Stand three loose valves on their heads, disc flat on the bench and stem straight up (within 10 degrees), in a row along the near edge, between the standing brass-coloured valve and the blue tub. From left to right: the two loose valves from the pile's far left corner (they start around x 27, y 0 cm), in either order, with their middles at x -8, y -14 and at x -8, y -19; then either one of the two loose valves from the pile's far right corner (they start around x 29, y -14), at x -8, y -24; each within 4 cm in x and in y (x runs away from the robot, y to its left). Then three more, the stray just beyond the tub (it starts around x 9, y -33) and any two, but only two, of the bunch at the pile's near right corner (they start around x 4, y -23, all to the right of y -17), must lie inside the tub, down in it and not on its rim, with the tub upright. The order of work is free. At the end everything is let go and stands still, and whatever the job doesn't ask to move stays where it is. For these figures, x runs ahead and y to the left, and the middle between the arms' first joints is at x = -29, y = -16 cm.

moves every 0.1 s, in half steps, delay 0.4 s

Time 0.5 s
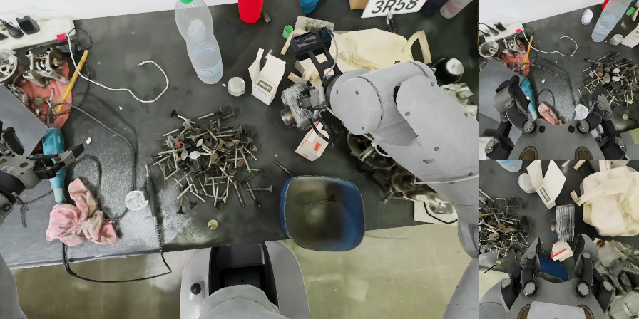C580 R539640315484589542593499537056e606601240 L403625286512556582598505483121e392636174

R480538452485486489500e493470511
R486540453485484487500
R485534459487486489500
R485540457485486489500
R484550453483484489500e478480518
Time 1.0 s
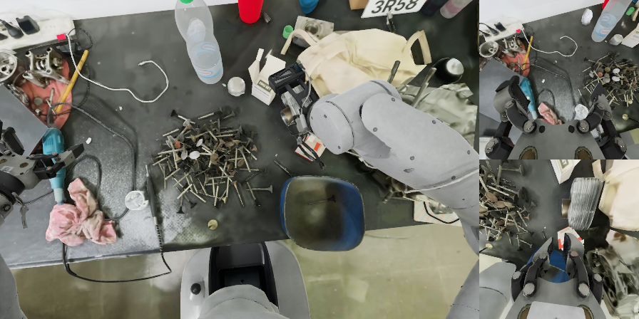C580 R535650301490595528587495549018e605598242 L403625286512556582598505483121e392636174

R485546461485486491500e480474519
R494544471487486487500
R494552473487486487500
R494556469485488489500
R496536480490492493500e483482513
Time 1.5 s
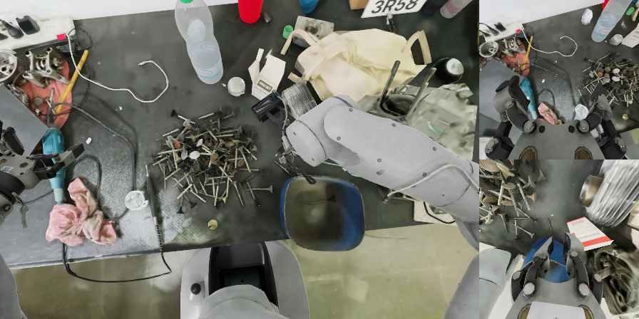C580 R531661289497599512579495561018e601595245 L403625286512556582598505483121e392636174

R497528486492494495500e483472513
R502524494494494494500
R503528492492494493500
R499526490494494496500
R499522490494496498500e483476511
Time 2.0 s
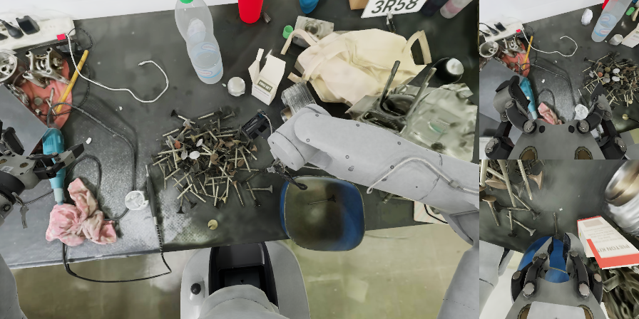C580 R530671284503600503573496568018e596594249 L403625286512556582598505483121e392636174

R501518492496496498500e483468511
R506510502498496494500
R502510498
R498512496496498498500
R500514494496496498500e483480509
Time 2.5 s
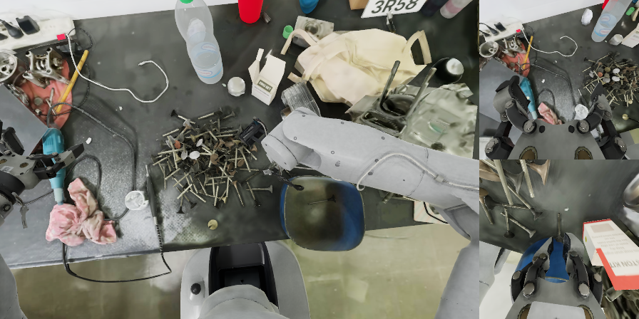C580 R530677281507600498570497571018e592591251 L403625286512556582598505483121e392636174

R500510494e487478507
R504500502
hold
hold
hold
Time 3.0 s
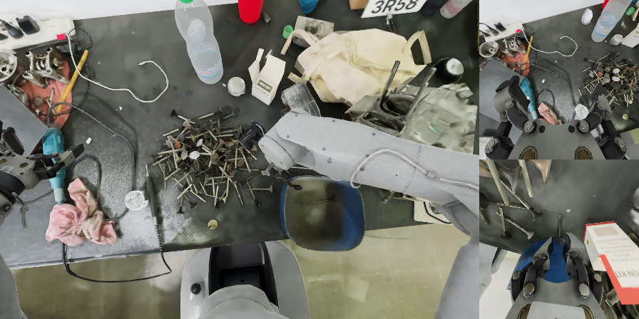C580 R531680280509599496568497573018e590588252 L403625286512556582598505483121e392636174

R504518496
R509536493498502500500
R513548487494502498500
R513548487494502498500e490510505
R507538489e488502505
R506526494
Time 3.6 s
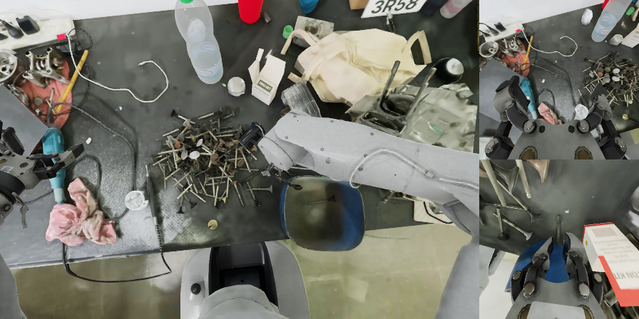C580 R531682281509600496568497573018e589587253 L403625286512556582598505483121e392636174

R502514500
R502510498
R502508496500498500483
R500504498500500500483
R500502496498500500492
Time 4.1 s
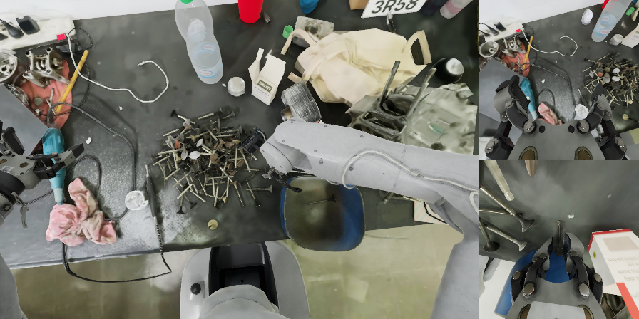C580 R533690279510599494569498572018e588589253 L403625286512556582598505483121e392636174

R500502496
hold
hold
R494488506502494502497
R489472513504488504497
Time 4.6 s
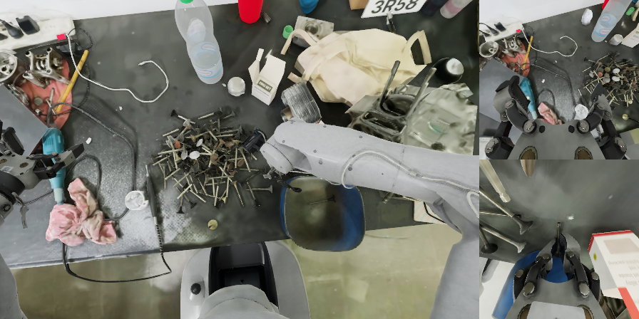C580 R533691279510599494569498573004e587590253 L403625286512556582598505483121e392636174

R482450521506486504497
R482438529508488505497e500456500
R488458521506492504497e498466500
R497482512
hold
hold
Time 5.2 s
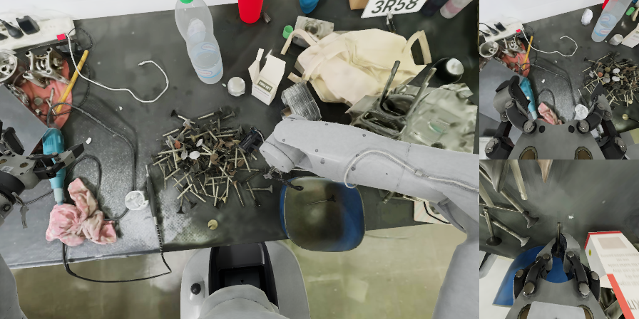C580 R531686280508600496563498578004e588587253 L403625286512556582598505483121e392636174

hold
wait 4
R500454504498490502497
R497410508498478504497
R501382512499472508497
R508382503499470510497
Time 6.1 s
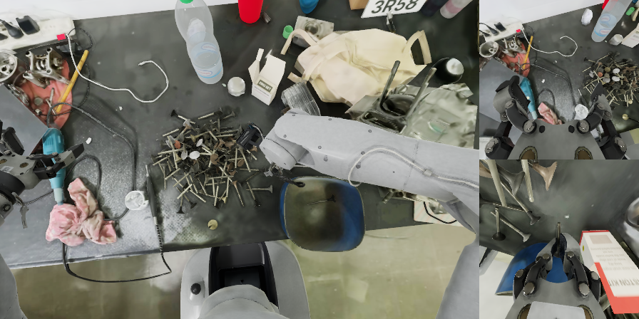C580 R529682283507600498561498579004e588582253 L403625286512556582598505483121e392636174

R528404476499470512497e555440458
R542424453499468512497e569446443
R555462444499474508497
R552486446501482508497
R553502442499484508497
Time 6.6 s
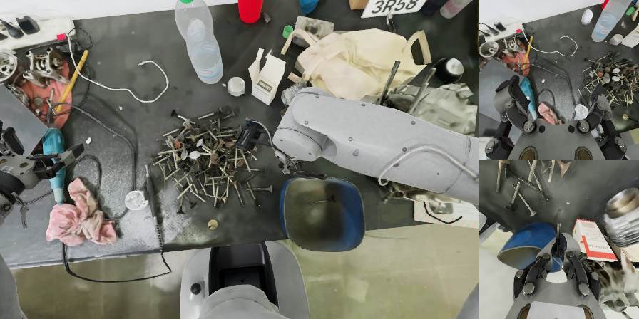C580 R531658280501600495539504592004e596573247 L403625286512556582598505483121e392636174

R531500464500490506497e537492461
R531510468502494506497e535494461
R541516461504492506497
R550524448500492506497
R531514466500496506497
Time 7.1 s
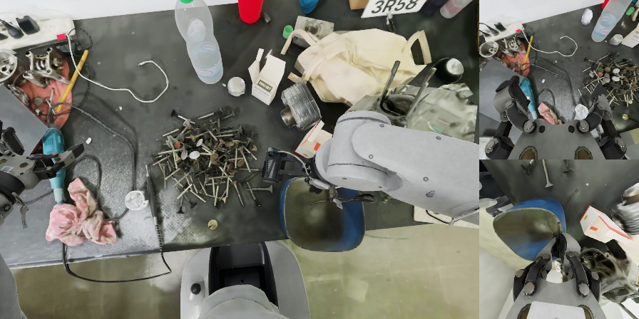C580 R541654268496600494521507597004e610570235 L403625286512556582598505483121e392636174

R529518466502498506497
R539524461504496506497e543534433
R546532447501498508497e547550413
R529518468
R518530473
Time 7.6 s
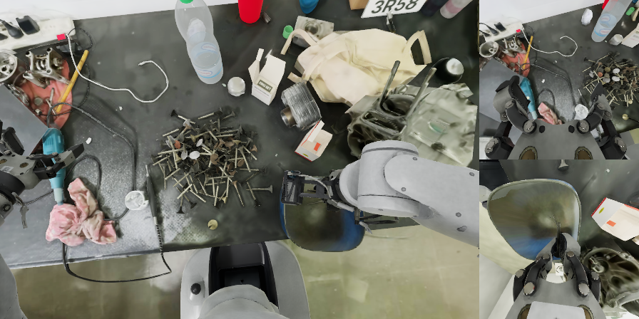C580 R551658259491600496514505599004e621574222 L403625286512556582598505483121e392636174

R522546474504500502497
R525556462
R513562467
R502570478
R502570480
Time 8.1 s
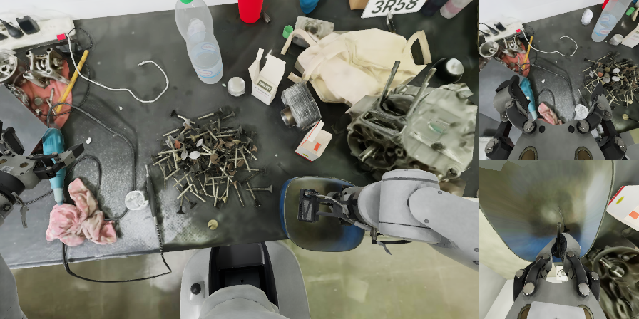C580 R559666251488599499512503599004e628582209 L403625286512556582598505483121e392636174

R505560482
R503550486
R503534490
R505520492e500504504
R502510498500500500514
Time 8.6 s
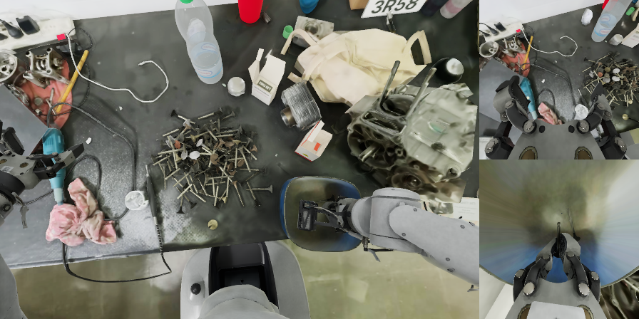C580 R560680246486599499512503599004e629586206 L403625286512556582598505483121e392636174

R502504500500500500513
R502502500500500500510
hold
hold
hold
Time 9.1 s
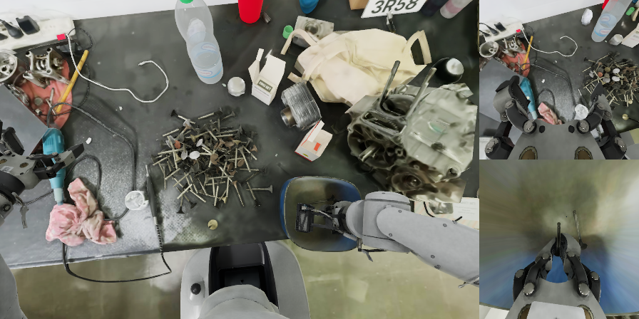C580 R560686244486599498512504599010e629586209 L403625286512556582598505483121e392636174

hold
R502468506
R501436510
R496418520
R496418522
R496418522
R498416520
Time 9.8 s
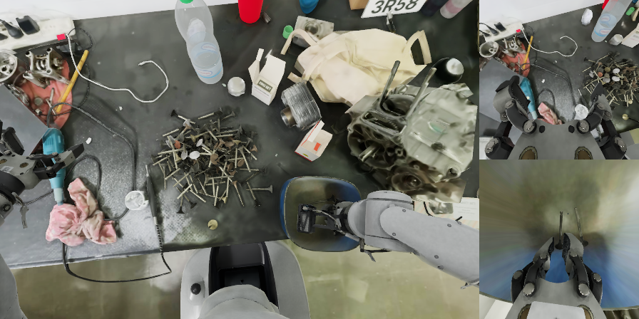C580 R561683244487599496512506599015e629587207 L403625286512556582598505483121e392636174

R499448516
R497480512
hold
hold
hold
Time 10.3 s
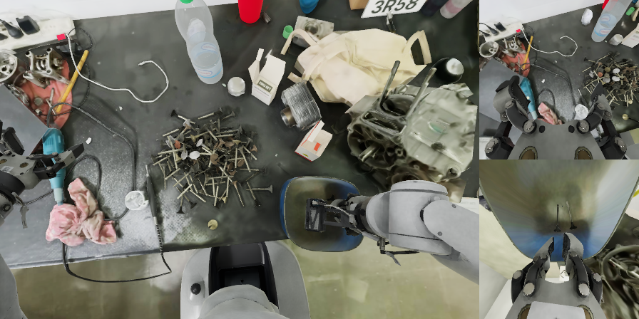C580 R560663248486599497512504599015e630587203 L403625286512556582598505483121e392636174

R475494518498498494519
R453490534499496486519
R447490542500492480512
R445490542497492484500
R442490544499492488500
R444490544501494490500
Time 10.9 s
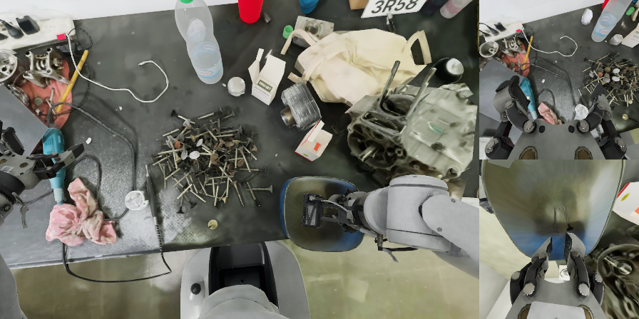C580 R557662250488599497513505599027e628583208 L403625286512556582598505483121e392636174

R443490542500496494500e425456564
R440490543e428462555
R444488546500496498500
R442500544500498502500
R443516542502498506500
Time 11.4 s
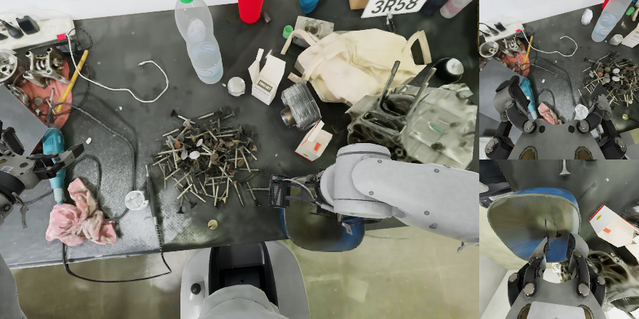C580 R541658262498600495509505599034e610567234 L403625286512556582598505483121e392636174

R447522538500500506500
R453538532499500508500
R458552527501500512500
R468556520501500512500
R483538511499500508500
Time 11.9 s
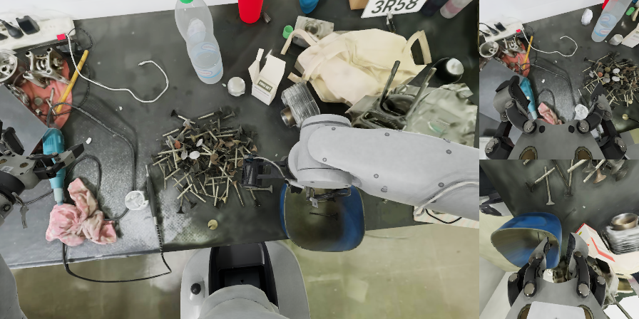C580 R528659273495600496508504600034e597564245 L403625286512556582598505483121e392636174

R492536503498502506500
R496538502500502506500
R498538500
R500532500500502504500
R500526502
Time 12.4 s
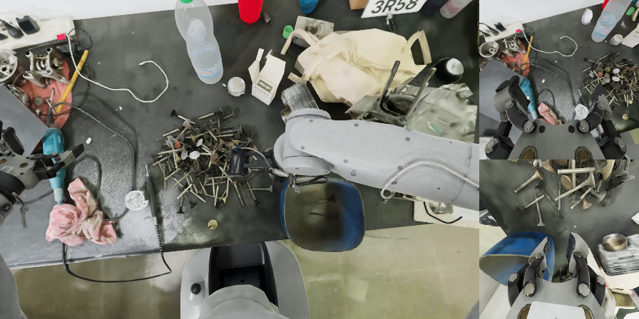C580 R520668278486599498508504600034e592569249 L403625286512556582598505483121e392636174

R502522500
R500518500500500502500
R500518500
R502518498498500502500
R502518498498502502500
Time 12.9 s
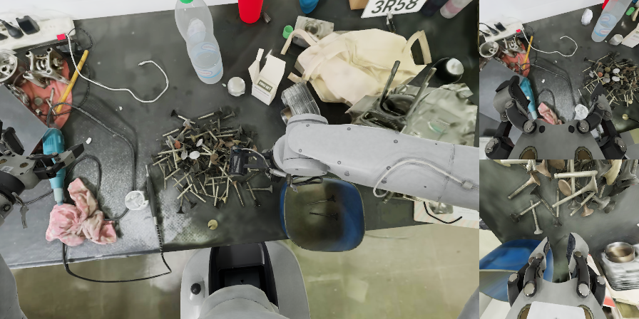C580 R519675279482598498509503600034e592573250 L403625286512556582598505483121e392636174

R502514498
R504508500
R504504500
R502504500
R502504498
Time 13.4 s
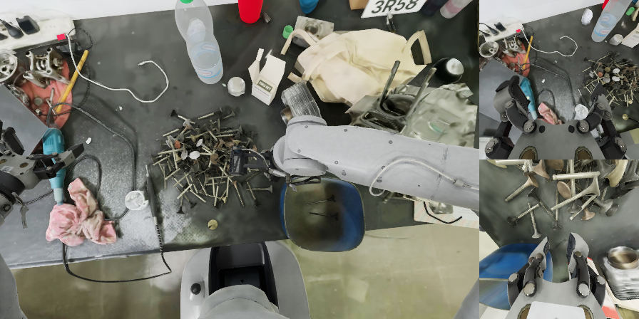C580 R518678279480598498509504600034e592575250 L403625286512556582598505483121e392636174

R502504498
hold
hold
hold
hold
R500518496
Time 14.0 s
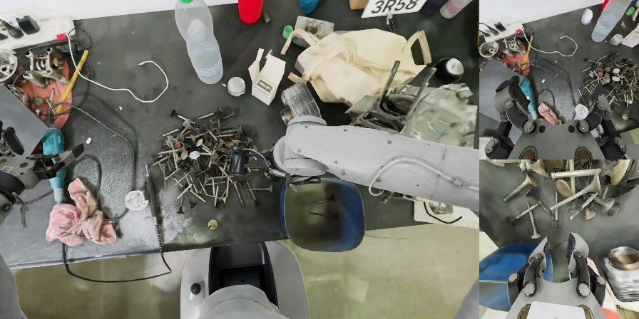C580 R518679279480598498509504599034e592576251 L403625286512556582598505483121e392636174

R499538492502498500500
R499550486
R499548486
R499536492
R496526496
R496516500
R498512500
R500506500500500498467
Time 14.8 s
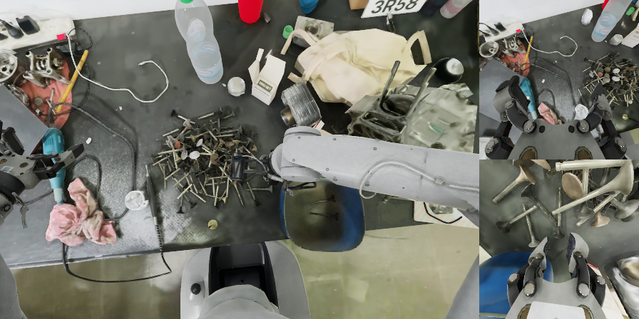C580 R518688277480598499509503600034e591580252 L403625286512556582598505483121e392636174

R500502500500500498467
R500500500500500500478
R500500500500500500478
R500500500500500500478
R499482490500500496490
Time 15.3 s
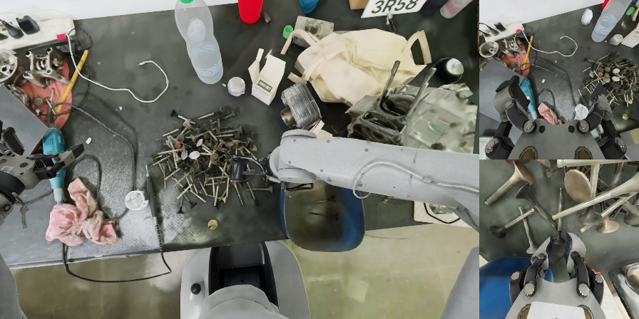C580 R517691277481598499509503600023e589582253 L403625286512556582598505483121e392636174

R495466482501500492490
R496446480501500490490
R499432484501500488490
R498454494501500492490
R496480504e502498498
R498496502e506508498
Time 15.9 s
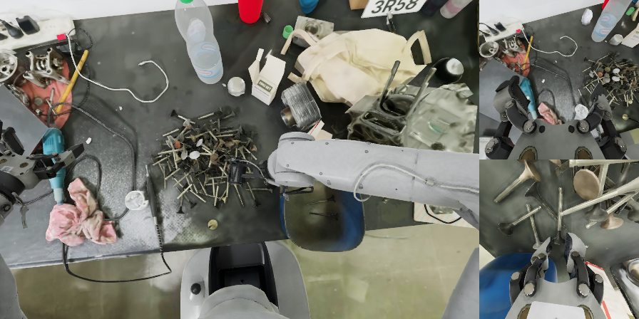C580 R518686273486599498510504599023e589579253 L403625286512556582598505483121e392636174

hold
hold
hold
hold
R498452500497494512490
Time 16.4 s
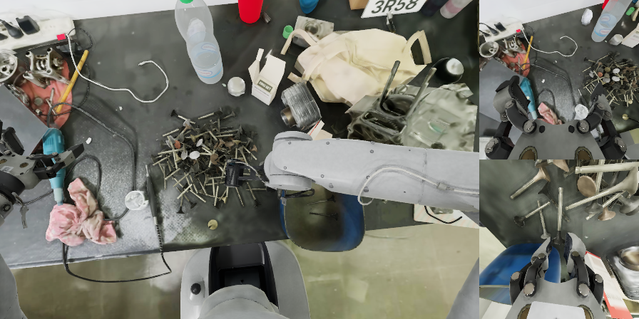C580 R518681272490599498510503599023e590575251 L403625286512556582598505483121e392636174

R498406496492486521490
R519388485494482528490
R538396471494480530490
R551430460496486524490
R553458464501490518490
R556474456499490516490e578532420
R536484473499496510490e548526448
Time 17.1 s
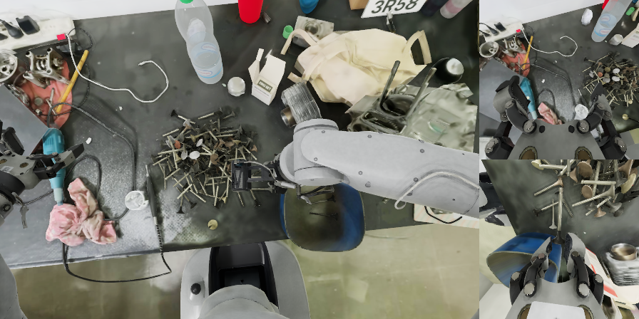C580 R520664268477597490497510599023e600572244 L403625286512556582598505483121e392636174

R534500473499496510490
R545512461501490510490
R556516452501490512490
R535510467499494508490
R535516469502496506490
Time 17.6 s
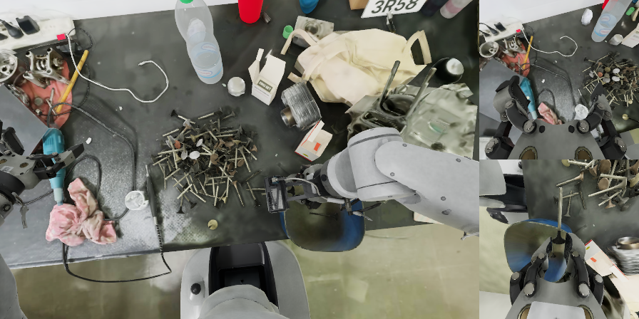C580 R531656259464592486485509598023e619577226 L403625286512556582598505483121e392636174

R545524461506490506490
R552530450503490508490
R533520466500496506490
R520536477502498504490
R520556479506492502490
